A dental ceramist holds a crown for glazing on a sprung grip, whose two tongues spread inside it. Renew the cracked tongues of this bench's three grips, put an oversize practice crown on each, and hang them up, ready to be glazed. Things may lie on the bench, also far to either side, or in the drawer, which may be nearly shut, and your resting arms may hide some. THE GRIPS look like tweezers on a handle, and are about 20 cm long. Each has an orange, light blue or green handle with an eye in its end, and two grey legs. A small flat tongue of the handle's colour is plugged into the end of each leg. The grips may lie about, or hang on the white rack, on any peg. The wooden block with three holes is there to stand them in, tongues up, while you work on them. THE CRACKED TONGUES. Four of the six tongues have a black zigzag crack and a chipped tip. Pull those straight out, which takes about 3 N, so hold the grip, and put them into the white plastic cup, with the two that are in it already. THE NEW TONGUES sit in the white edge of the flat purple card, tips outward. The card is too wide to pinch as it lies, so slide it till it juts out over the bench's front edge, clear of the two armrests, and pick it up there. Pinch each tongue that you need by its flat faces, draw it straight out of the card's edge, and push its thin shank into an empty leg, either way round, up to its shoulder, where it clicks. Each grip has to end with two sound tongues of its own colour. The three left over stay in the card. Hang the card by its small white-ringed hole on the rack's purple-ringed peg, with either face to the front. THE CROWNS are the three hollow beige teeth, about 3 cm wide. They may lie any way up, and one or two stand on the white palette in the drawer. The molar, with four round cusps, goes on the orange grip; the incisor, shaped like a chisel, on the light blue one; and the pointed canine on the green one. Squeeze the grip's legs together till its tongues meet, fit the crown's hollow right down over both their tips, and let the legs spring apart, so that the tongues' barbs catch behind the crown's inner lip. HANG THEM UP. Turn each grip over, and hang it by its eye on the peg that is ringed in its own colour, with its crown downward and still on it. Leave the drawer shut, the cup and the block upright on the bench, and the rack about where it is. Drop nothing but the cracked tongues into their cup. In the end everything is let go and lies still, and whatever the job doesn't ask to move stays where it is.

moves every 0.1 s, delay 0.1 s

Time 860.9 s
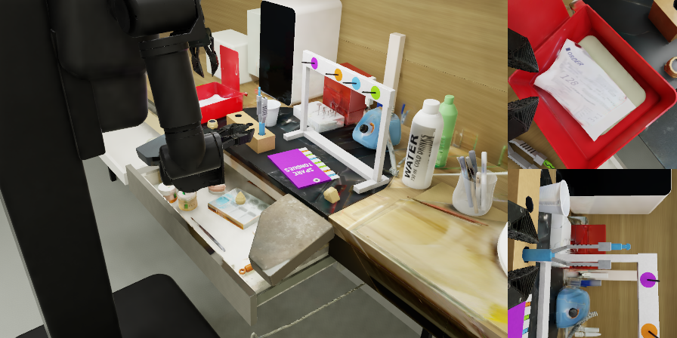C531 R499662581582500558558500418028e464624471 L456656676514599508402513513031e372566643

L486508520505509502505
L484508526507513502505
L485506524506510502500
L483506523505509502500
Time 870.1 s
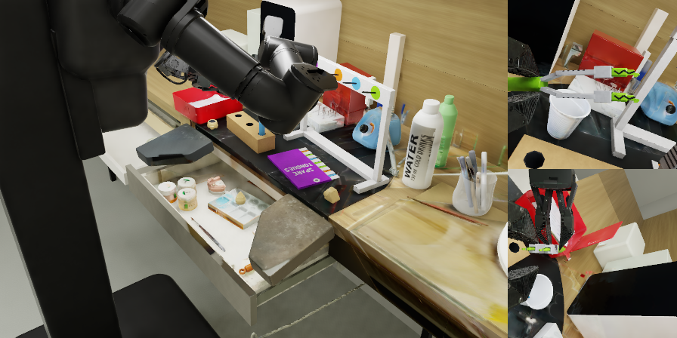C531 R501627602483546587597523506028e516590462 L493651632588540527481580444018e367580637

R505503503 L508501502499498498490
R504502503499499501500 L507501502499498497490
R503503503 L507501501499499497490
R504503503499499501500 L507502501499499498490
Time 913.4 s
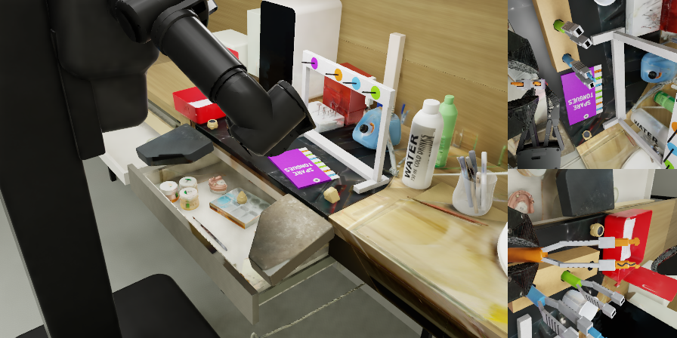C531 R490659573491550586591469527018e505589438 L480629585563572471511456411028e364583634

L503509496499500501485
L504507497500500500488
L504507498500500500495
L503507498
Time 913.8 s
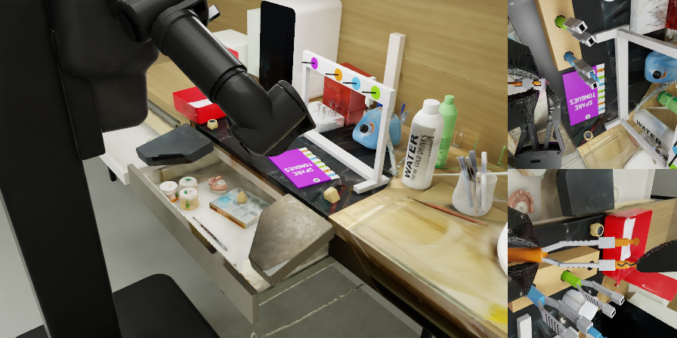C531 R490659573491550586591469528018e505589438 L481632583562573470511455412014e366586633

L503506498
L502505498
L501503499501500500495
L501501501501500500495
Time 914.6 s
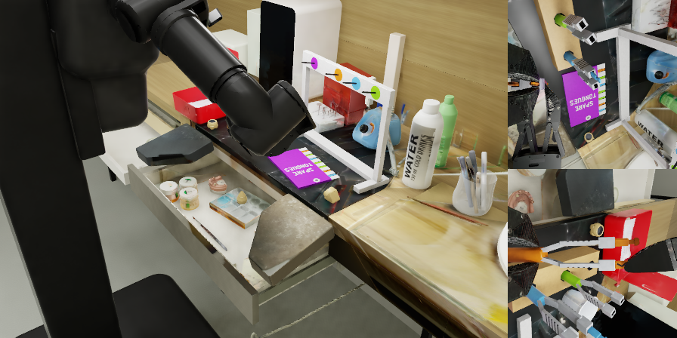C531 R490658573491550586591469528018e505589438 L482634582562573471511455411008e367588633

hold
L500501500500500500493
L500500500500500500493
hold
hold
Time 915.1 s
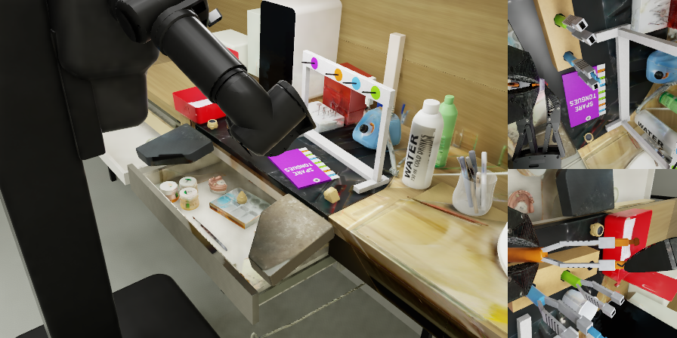C531 R490658573491550586591469528018e505589438 L482634583562573471511455411004e367587633

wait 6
L498496501
L496492503
L494486506
R502504497 L492482508
R505507495 L495481510
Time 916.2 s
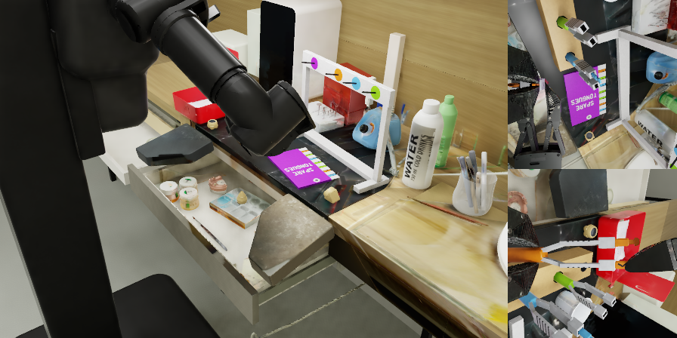C531 R490658573490549586591469528018e505590438 L479629584562573470511455412004e365584634

R502503498 L498484511
L509482517
L518479523
R498499500 L518483519
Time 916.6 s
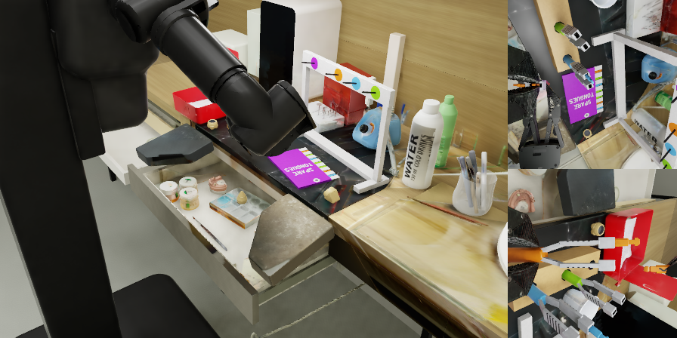C531 R490659572491550586591469527018e505589438 L482622590562573470511455411004e367580637

L518485518
L521485521
L526481526
L519486518
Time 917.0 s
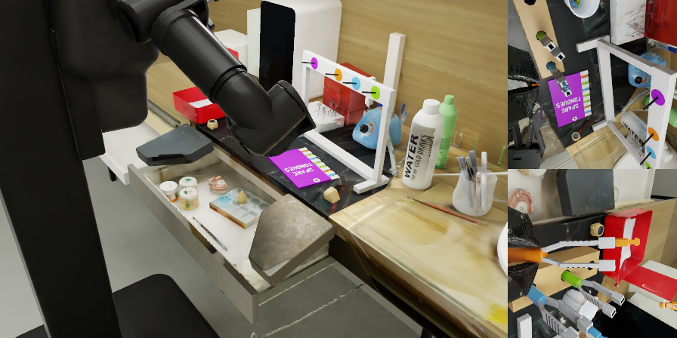C531 R490659573491550586591469528018e505590439 L488617597561573470511455411004e374581638

R497492513502503503490 L518490518
R495484525504507506490 L520492520
R492477533506508507490 L525490524
R490480534507509506490 L524494523
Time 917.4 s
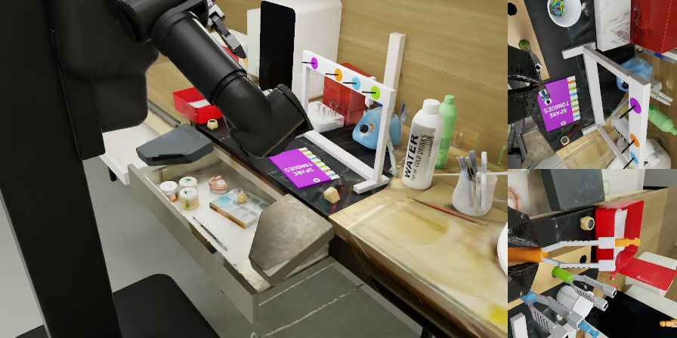C531 R489654580495546589595474519018e503594442 L496614605562573470511455411004e382581640

R488482534507511505490 L522498523
R486486529505509505490 L518500520501500499497
R483486530506510504490 L518505519
R485488532507513503490 L518510520
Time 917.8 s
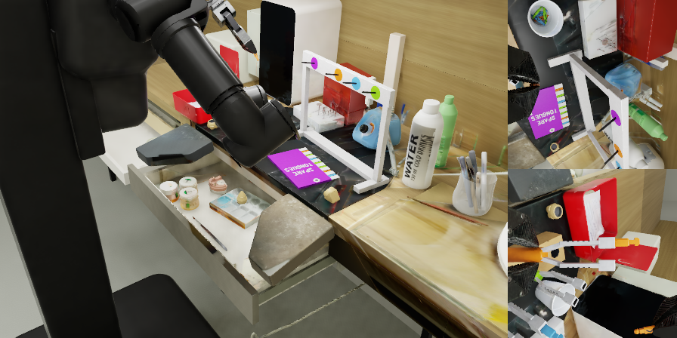C531 R485647594510537592598479498018e497605451 L504615614562573471510456411004e391581640

R483492525506509504490 L514509515
R484496523506509503490e472525520 L513514515
R488496526508512502490 L514523517
R486498520506508503490 L510518513
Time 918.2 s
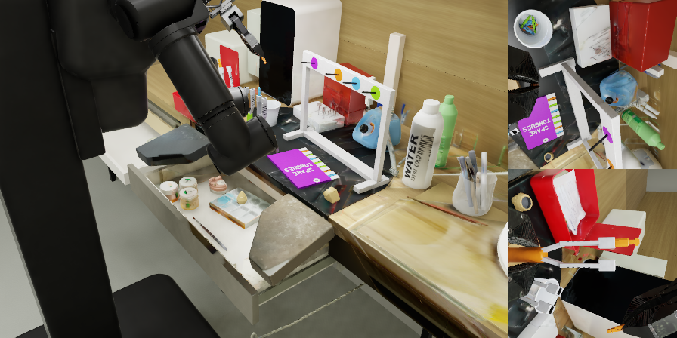C531 R481645602522529593597482483018e490613458 L509621620562573471510456411004e395583639

R491501515505506503490 L507520510
R499501515506507502490 L508528512501500500498
R497502516506507502490 L507533512e504502498
R501504516506506502490 L505534508500501501498e503501499
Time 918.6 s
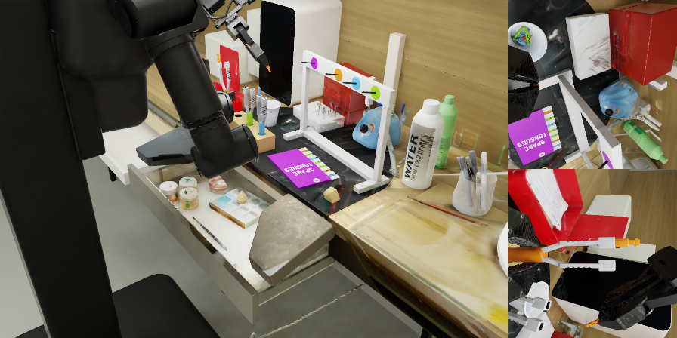C531 R479645609531521593595488471018e481619465 L512632625563572471509456411004e397586637

R504505517506505503490 L503537510
R507506515506505503490 L503535509500501501498
R506503511505504502490 L501527504
R508505510504503501490 L500523503
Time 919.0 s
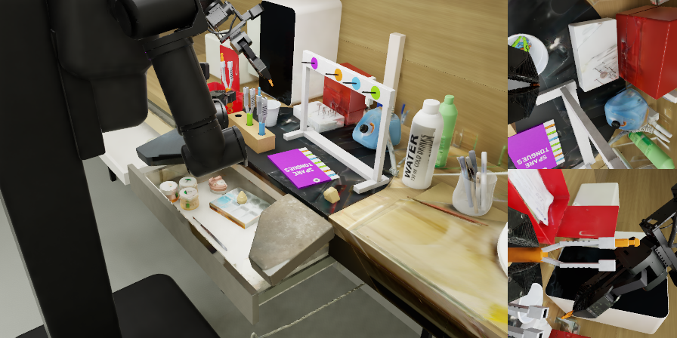C531 R480646614535515592594494466018e476621470 L513643628562573470508456411004e398587637

R511504511505503502490 L500520502
R511505510504502502490 L499521501500501501497
R509504509504502501490 L499517501
R507503508503502501490 L500513502
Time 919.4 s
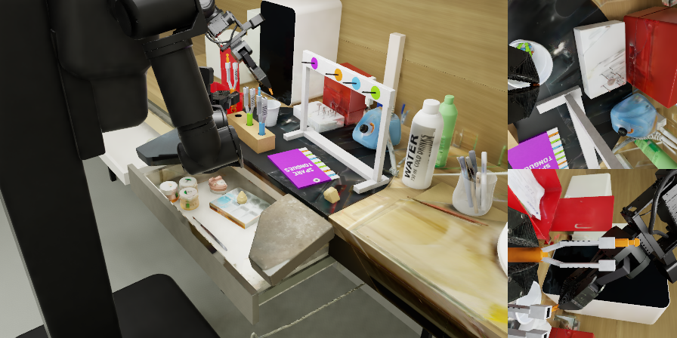C531 R484648617538510592592498462018e474622474 L513650628561573469508456411004e398588636

R505502507502501501490 L500510502
R505500506502500500490 L500510501
R506501505502501500490 L500510501
R506501505502501500490 L500510501
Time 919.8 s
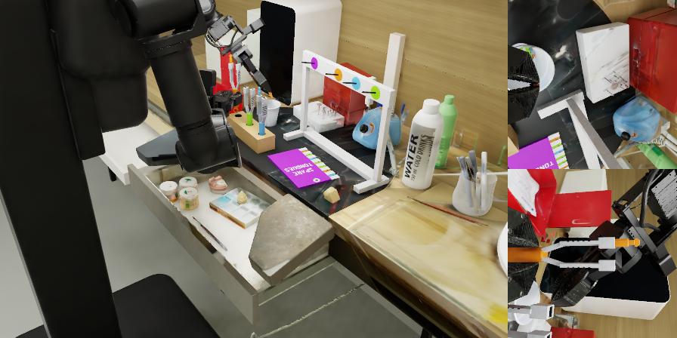C531 R486649619539508592592500461018e473623477 L514653629561573469508456411004e399589635

R505500506502501501490e507499509 L499510501500501501498
R504500504e509498507 L499507500
R501498503 L500502501
hold
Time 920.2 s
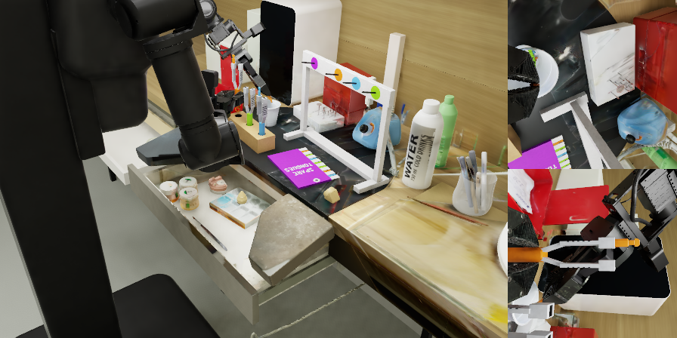C531 R487649621540507591592502460018e474623479 L513656629560573469507456411004e399589635

hold
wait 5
R500506498 L501500500500500500514
R500512497500500499490 L500500500500500500513
R499512498 L500500500500500500511
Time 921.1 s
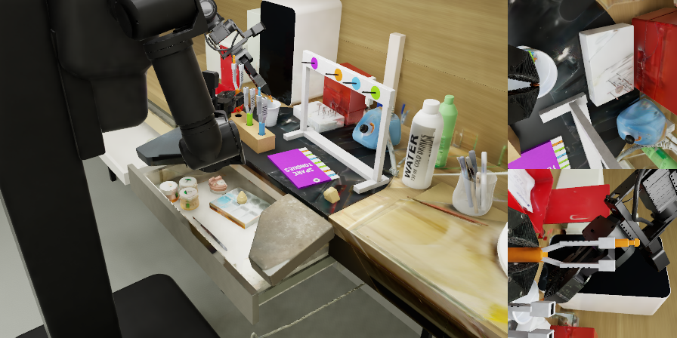C531 R488651620541507591591501459018e474623479 L513656629560573469507456411013e399589635

R497509500 L500501500500500500505
R497504501 L500496500
R497503501 L500493500
R497502500e506498503 L501490501
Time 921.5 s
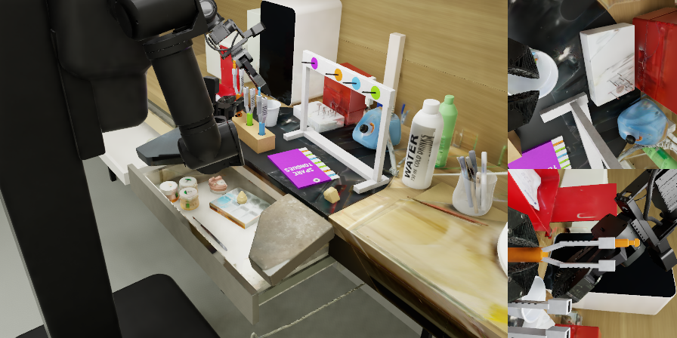C531 R488653620540506591591501459018e474623480 L513655629560574469507456411016e399589635

R498502500e508498503 L501491502
R499501501 L501494501
R499501501 L501497501
R500502500 L501498501
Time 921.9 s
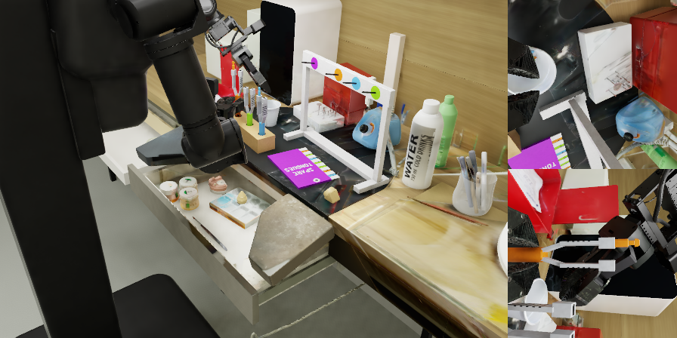C531 R487654620540507591592501460018e475622480 L513653629560574469507456410016e399589635

R502502500 L501498501
R501503501
R500504502
R500503501e504499504
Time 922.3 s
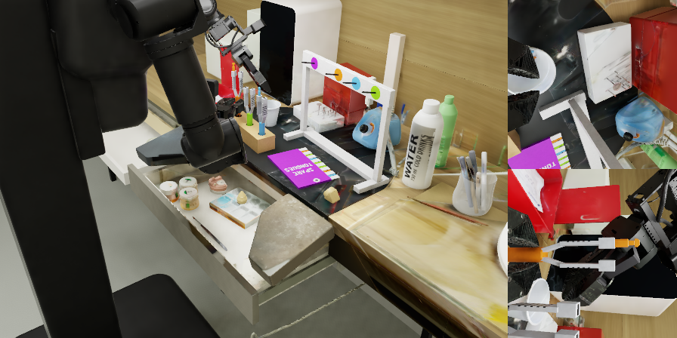C531 R487656620540507591592501460018e475622481 L513653629560573469507456410016e399588635

Re505499503
R500498501
hold
hold
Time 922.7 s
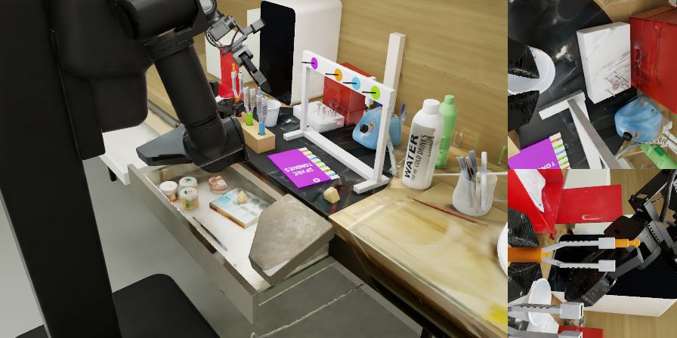C531 R487656620540507591592501460018e476622482 L513653629560573469507456410016e399588635

hold
R500503500
R499506499
R499506499
R499505499
R499504500
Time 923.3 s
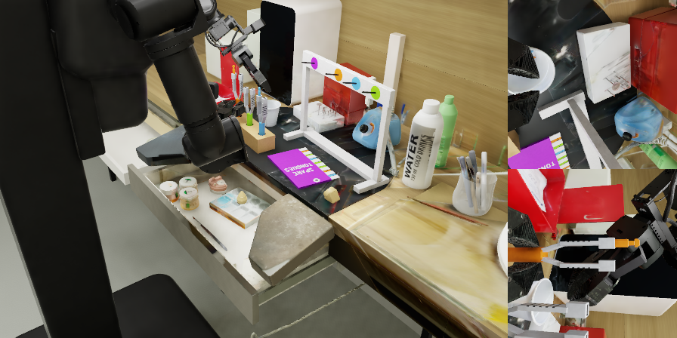C531 R487657620540506591592501460018e475622482 L513653629560573469507456410016e399588635

R499505500
R499504500
R499504500e505498504
R499505500e506498505
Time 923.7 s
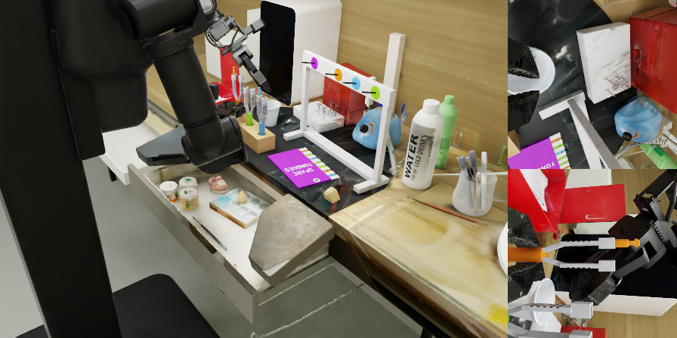C531 R487658620540506591591502459018e475622483 L513653629560573469507456410016e399588635

R500506501
R501506501
R500504501
R500502501
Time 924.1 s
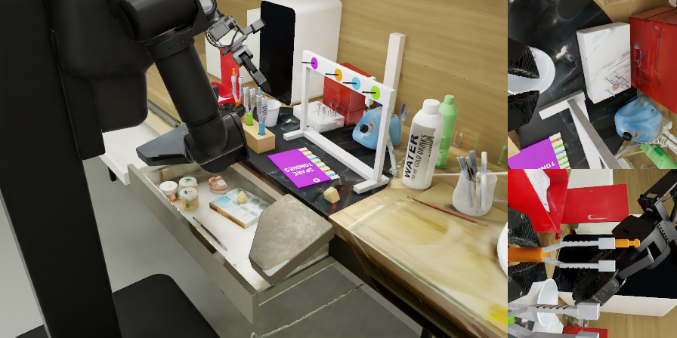C531 R487660620540506591592501460018e476622484 L513653629560573469507456410016e399588635

hold
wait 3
R500506500
R500511501
R500509500499501500514
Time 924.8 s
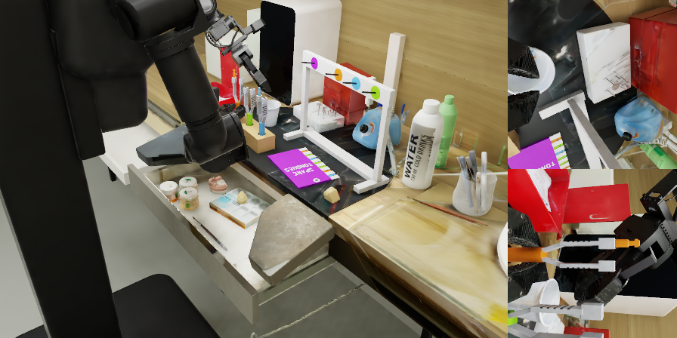C531 R487662621540506591592501460018e476622485 L513653629560573469507456410016e399588635

R499504500499501500512
R499500500500500500510
hold
hold
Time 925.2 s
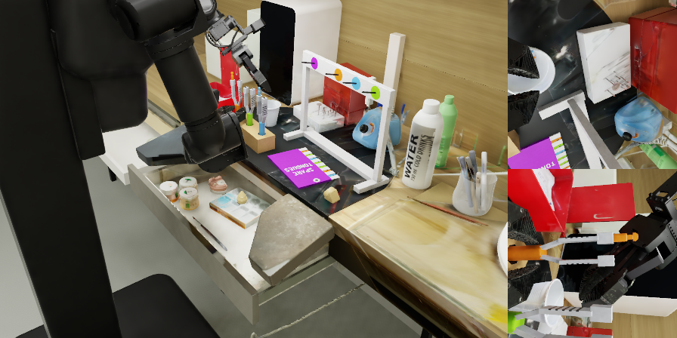C531 R487663621540507591591501459028e475622486 L513653629560573469507456410016e399588635

hold
hold
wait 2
R494498486
R488496472
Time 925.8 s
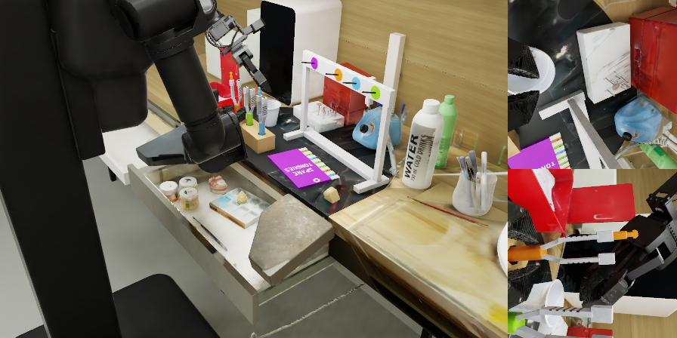C531 R487662619540506591591501459028e475622483 L513653629560573469507456410016e399588635

R487499471
R489503470496496501500
R491503467494493501500
R496503472495495500500
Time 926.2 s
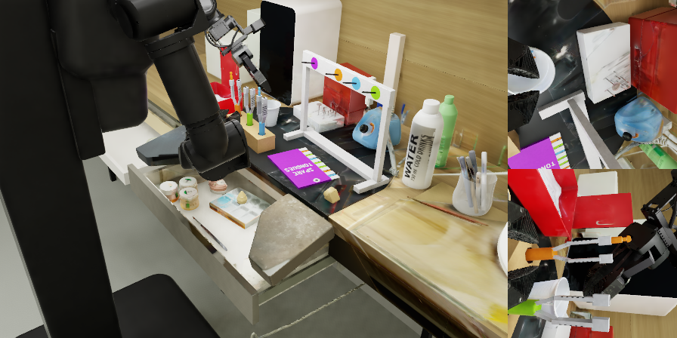C531 R482662607536510593593500464028e479620472 L513653629560573469507456410016e399588635

R498503471494493500500
R498502467493490502500
R503502469493492501500
R508501470493492500511
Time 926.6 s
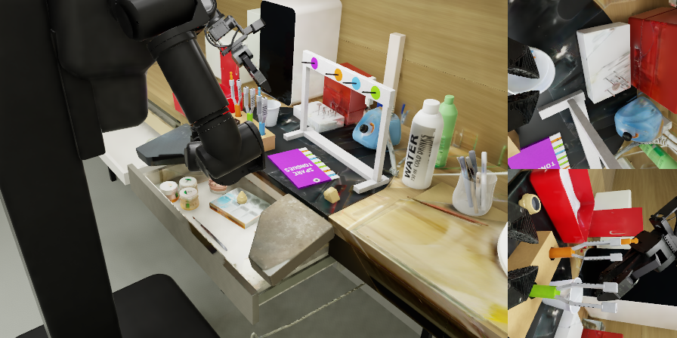C531 R482663595526520595597499474028e488614459 L513653629560573469507456410016e399588635

R509499468492489501511
R512500474493493500509
R516498477494493500511
R516499475493489502509
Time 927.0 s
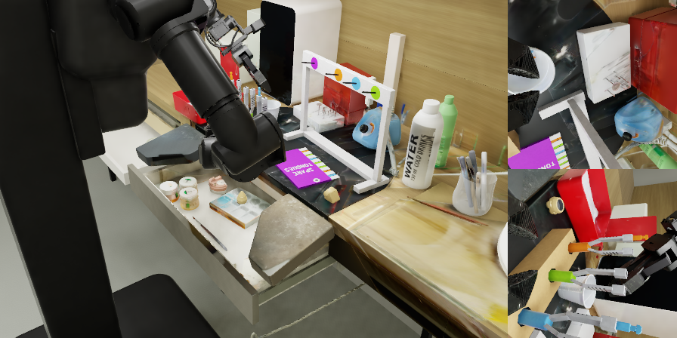C531 R483663585512529595599500488040e496605449 L513653629560573469507456410016e399588635

R521500478494492501506
R526498481494493500511
R526499480493490502509
R531499481494492500507
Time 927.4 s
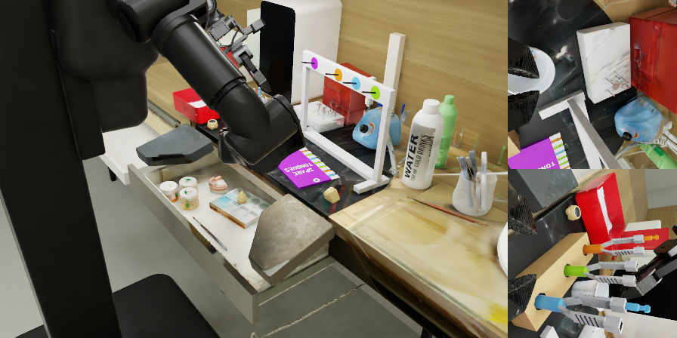C531 R491664576497539592600503502052e503595443 L513653629560573469507456410016e399588635

R534500485494492500511
R533503485493490501509
R541502486494491500507
R540504489494492500510e508492503
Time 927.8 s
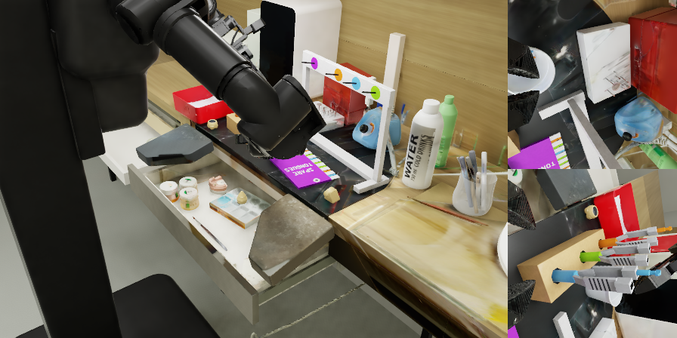C531 R503666569483547587599506516062e508588442 L513653629560573469507456410016e399588635

R540506491493492501508
R540505492494492501506
R526501498497496500500
R526504499497496500500
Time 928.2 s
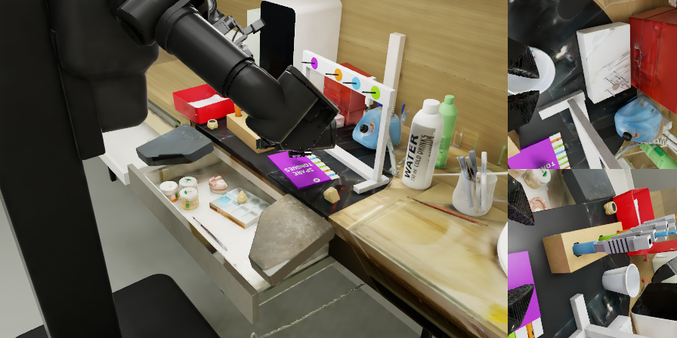C531 R517668566474554580596509525070e512586445 L513653629560573469507456410016e399588635

R527509498495493501500
R537510497494494500500
R525503502497496500500
R520504502497497500500
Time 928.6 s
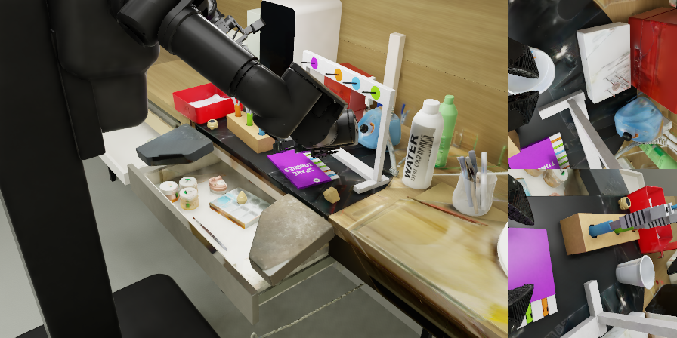C531 R527672564465559573593513534070e515587452 L513653629560573469507456410016e399588635

R516506501497496500500
R517505502497497500500
R513504502498497500500
R511503502498497500500
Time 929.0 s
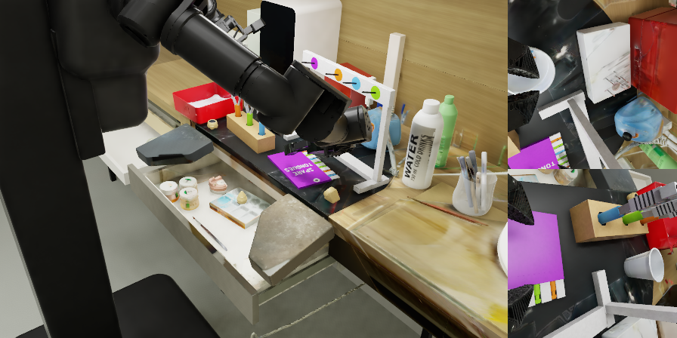C531 R532674563462561569592515537070e516588457 L513653629560573469507456410016e399588635

R508503502
R507502503499499500500
R506502501499498500500
R507502501499498500500
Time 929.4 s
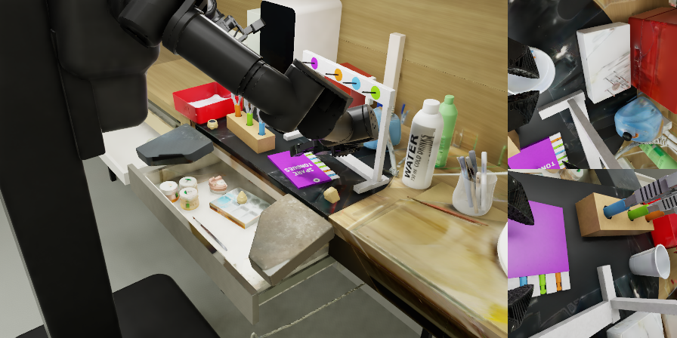C531 R535676563460563567591516539070e517589461 L513653629560573469507456410016e399588635

R507502501499498500500
R504501502
R501499503
R499499502
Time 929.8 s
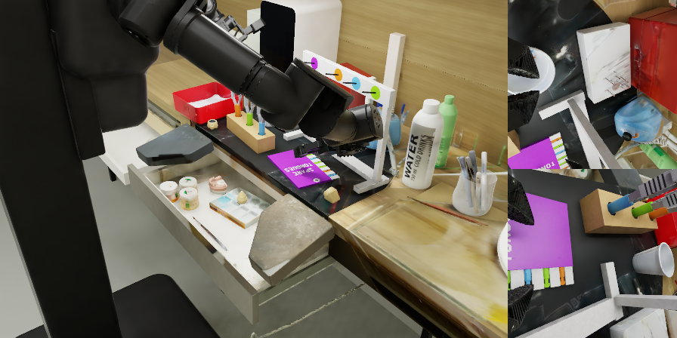C531 R537677563459563566590516540070e517590465 L513653629560573469507456410016e399588635

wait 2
R504506504
R509512507
R507511506
R504507504
